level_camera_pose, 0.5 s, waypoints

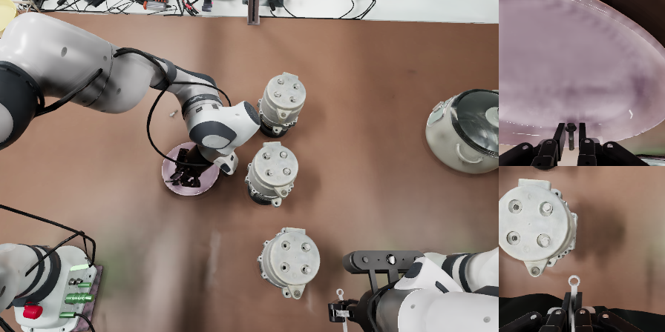R 192 587 -54, -13 99 1, 99 13 0, 7. L -215 819 281, -66 70 -26, 36 0 -93, 20. Camera 838, 2 93 37, 100 -2 0
R548647236487599501599513500007 L446705320434570474536500407020

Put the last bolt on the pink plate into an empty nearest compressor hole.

R548647237487599501599513500000 L447701321436573475536500407000
